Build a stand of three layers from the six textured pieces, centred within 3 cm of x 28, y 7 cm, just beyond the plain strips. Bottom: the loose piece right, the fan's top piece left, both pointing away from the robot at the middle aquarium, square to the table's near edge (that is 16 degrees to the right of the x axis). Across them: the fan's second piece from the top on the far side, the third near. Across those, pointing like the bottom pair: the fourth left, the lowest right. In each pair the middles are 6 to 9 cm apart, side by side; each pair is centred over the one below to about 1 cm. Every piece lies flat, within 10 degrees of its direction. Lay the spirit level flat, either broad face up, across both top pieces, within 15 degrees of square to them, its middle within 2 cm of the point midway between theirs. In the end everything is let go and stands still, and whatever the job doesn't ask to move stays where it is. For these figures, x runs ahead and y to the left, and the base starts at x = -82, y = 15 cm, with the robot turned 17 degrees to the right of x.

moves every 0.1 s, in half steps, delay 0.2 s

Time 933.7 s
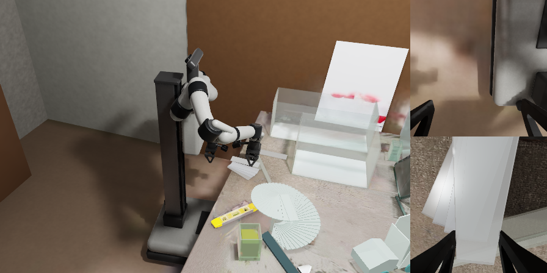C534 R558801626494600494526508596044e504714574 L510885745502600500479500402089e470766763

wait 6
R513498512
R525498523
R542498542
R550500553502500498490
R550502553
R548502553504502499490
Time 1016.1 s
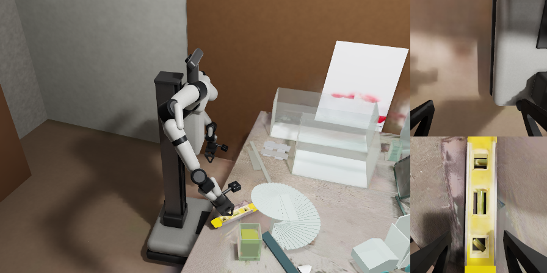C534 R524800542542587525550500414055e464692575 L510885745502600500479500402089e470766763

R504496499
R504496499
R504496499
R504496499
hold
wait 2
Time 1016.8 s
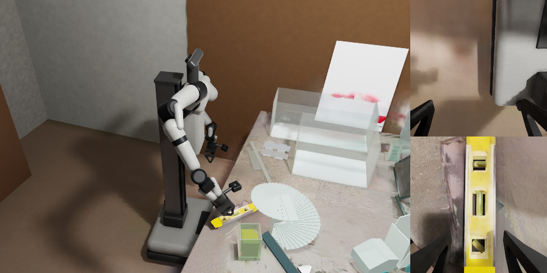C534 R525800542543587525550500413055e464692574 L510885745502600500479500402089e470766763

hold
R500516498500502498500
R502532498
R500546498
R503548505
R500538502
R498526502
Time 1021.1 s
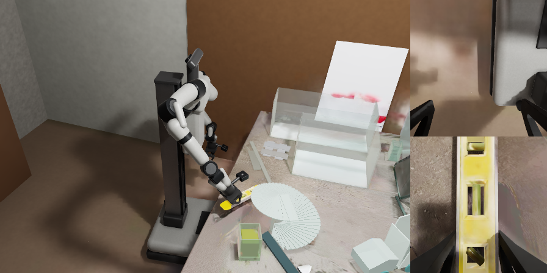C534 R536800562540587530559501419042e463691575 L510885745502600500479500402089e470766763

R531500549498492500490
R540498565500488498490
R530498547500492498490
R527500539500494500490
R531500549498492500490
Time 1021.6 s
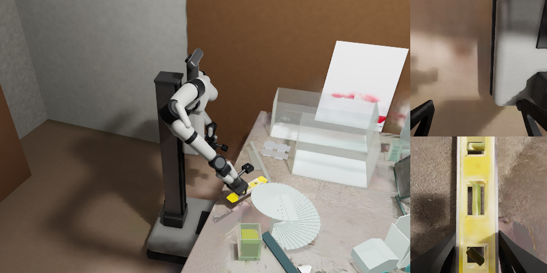C534 R543800574538586533565501424042e466692574 L510885745502600500479500402089e470766763

R543500567500488500490
R533496548502492498490
R529498541500494500490
R535498548498492500490
R547496566500488498490
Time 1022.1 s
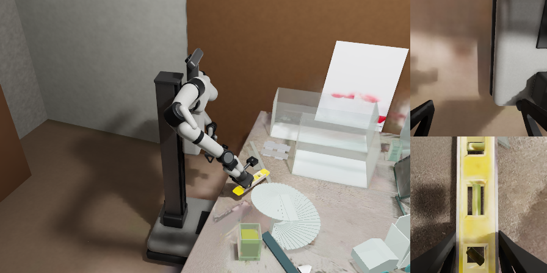C534 R549800585535587535569501427042e470695573 L510885745502600500479500402089e470766763

R537492549501492496490
R533494540500494498490
R535496548498492500490
R547494568500488498490
R536492552501492496490e523522491
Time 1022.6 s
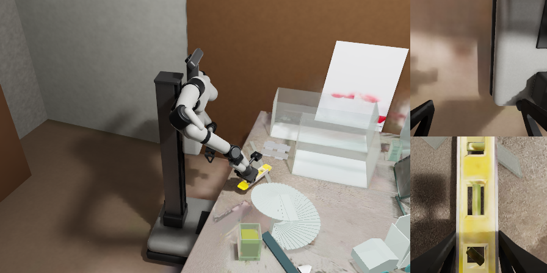C534 R555801596532588536573501432042e475697572 L510885745502600500479500402089e470766763

R532494544502494498490e523524493
R528506547500494502490
R529510561501490504490
R528500547502492500490
R530498545502494498490
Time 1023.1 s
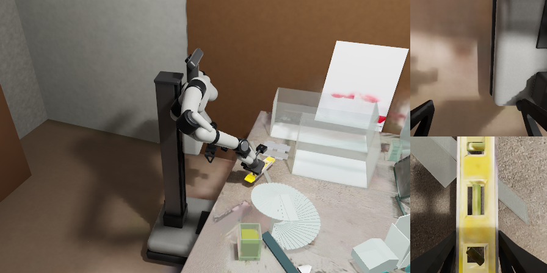C534 R564800611529587539580501439042e484703570 L510885745502600500479500402089e470766763

R535500550500494500490
R543496569500490500490
R531496549502492500490
R528496547502494500490
R537498547500494500490
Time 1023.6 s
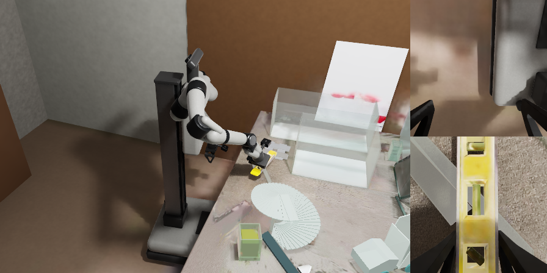C534 R571800624526587542584501446042e494709571 L510885745502600500479500402089e470766763

R543496569502490498490
R530494553503492497490
R528496547502494500490
R537500547500494500490
R543496569502490500490
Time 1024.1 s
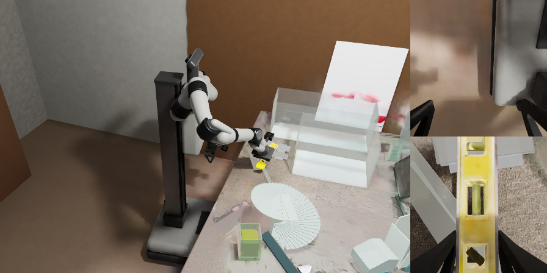C534 R578800634524587543587501451042e503714574 L510885745502600500479500402089e470766763

R526494554502492500490
R525498550502492502490e535528519
R535500550500492500490e540532526
R541500567502490500490
R517500554502492502490
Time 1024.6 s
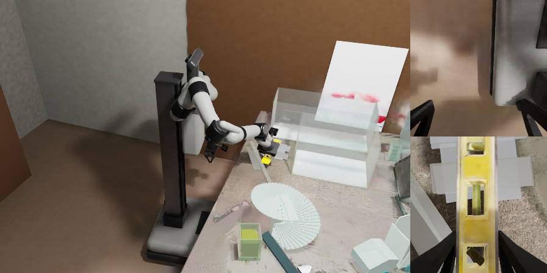C534 R588800646522587543590499457042e513719579 L510885745502600500479500402089e470766763

R520506545502494502490
R523514534500496500490
R524516536500496500490
R514510540502494502490
R512506526
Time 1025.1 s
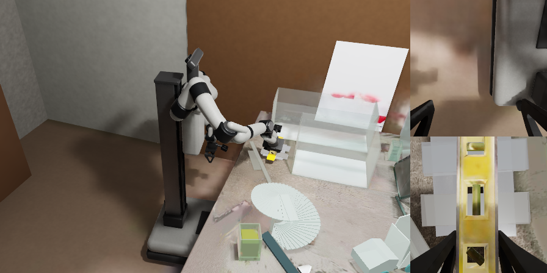C534 R593802657519587545593499463042e521724586 L510885745502600500479500402089e470766763

R507510513
R504514507
R503516505
R503516504
R503510505
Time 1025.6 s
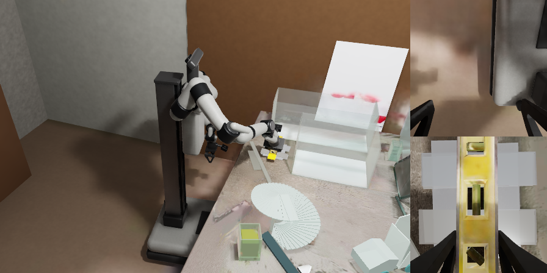C534 R594805659517588545593500464042e524727589 L510885745502600500479500402089e470766763

R502510508
R502512508
R500512508
R499508506502500502524
R499506504502500502524
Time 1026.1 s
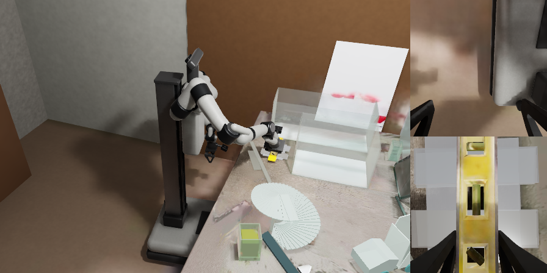C534 R595807660518587545593500464042e524728589 L510885745502600500479500402089e470766763

R498506502500500502521
R499504504500500500505
R499502504
R498502502
R496504503
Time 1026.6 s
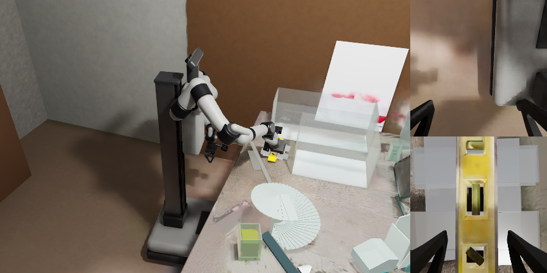C534 R595808660518587545593500464063e524728589 L510885745502600500479500402089e470766763

R498504502
R498504502
R496504503
R496502503
R496504503
R498504502
R498504502
R496504503
R496504503
R496504503
R498504502
R498504502
R496504503
R496504503
R496504503
R496504503
R498504502
R498504502
R496504503
R496504503
R496504503
R496504503
R498504500
R498504502
R496504503
R496492503
R498480502
R492458502
R487440495
R474428491
R465426487
R468444486
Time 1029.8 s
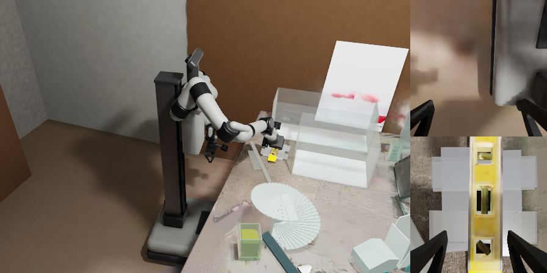C534 R591797661517587546594500466063e522723587 L510885745502600500479500402089e470766763

R478458484
R490478492
R499490496
hold
hold
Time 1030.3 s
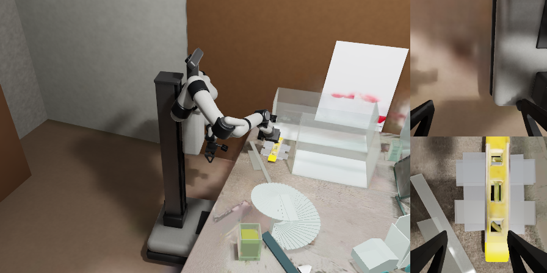C534 R585789659517587545594500465063e518716582 L510885745502600500479500402089e470766763

hold
hold
hold
hold
hold
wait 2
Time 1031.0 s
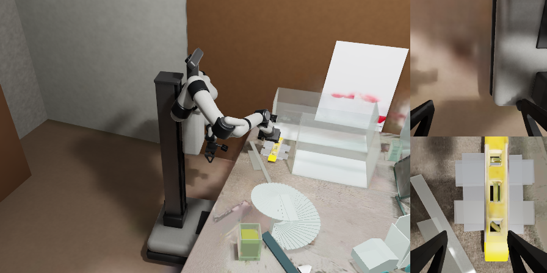C534 R585788659517587546594500465063e518716582 L510885745502600500479500402089e470766763

hold
hold
hold
hold
hold
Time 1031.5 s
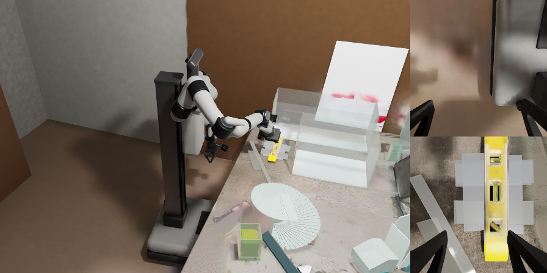C534 R585788658517587546594500465063e518716582 L510885745502600500479500402089e470766763

hold
hold
hold
hold
hold
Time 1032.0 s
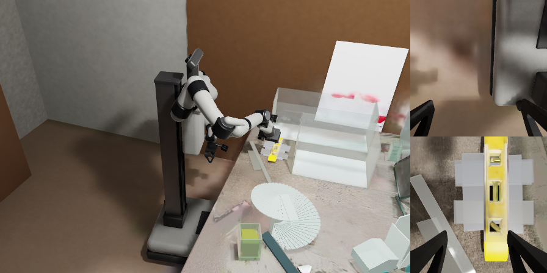C534 R585788658517587545594500465063e518716582 L510885745502600500479500402089e470766763

done
